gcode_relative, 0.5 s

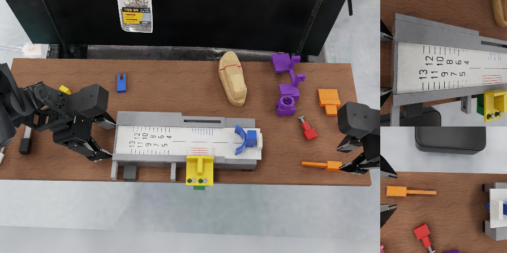R 458 -328 151, 0 35 -94, 100 2 0, 35. L 483 165 121, 2 -57 -82, -100 -4 0, 62. Camera 144 -27 936, 42 2 -91, 5 -100 0

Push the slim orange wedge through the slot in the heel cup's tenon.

T1 G91 G1 X-1.2 Y6.2 Z-21.5 A0.0 B0.1 C-1.5 S34.5
T2 G91 G1 X0.0 Y0.0 Z0.0 A0.0 B0.0 C0.0 S61.4
